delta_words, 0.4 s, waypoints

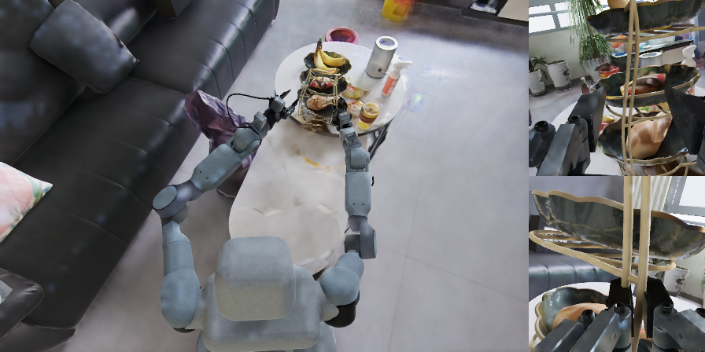R 289 994 935, -26 -18 95, 94 -27 20, 8. L 101 891 871, 64 -2 76, 76 16 -63, 48. Camera 1213, -2 87 48, 100 2 0

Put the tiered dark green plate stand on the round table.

R right 8 down 6 away 7 tipnear 2 tipleft 1 close 8 L left 2 down 1 near 10 tipnear 2 cw 1 open 2
